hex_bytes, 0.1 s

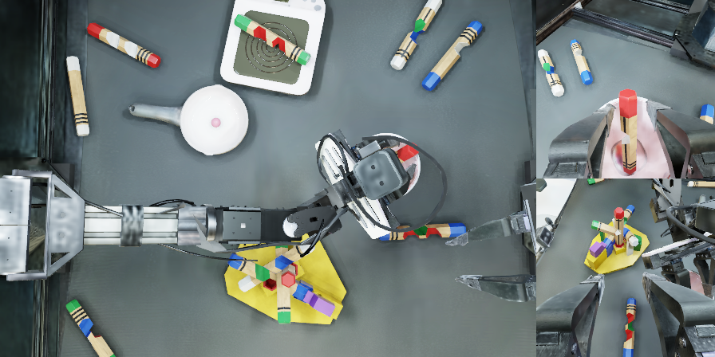R 191 603 -54, -84 53 -14, -17 -1 98, 35. L 151 731 80, 77 45 45, 50 0 -86, 30. Camera 863, -5 100 7, 100 6 0

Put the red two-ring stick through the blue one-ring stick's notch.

8008008008008008006C27FE804824800800800871
